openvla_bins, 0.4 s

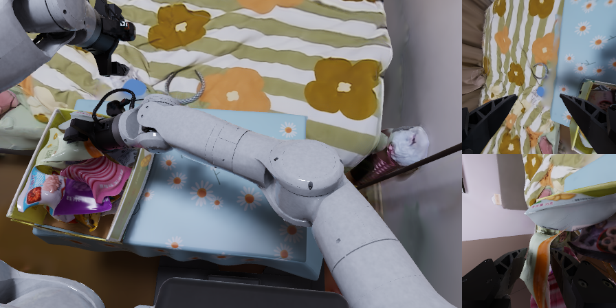R -365 -25 750, -88 12 45, 46 34 82, 40. L -242 -237 727, 15 -6 99, 2 100 5, 78. Camera 881, 0 -35 -94

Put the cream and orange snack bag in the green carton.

129 128 128 128 128 128 179 128 128 128 128 128 128 255
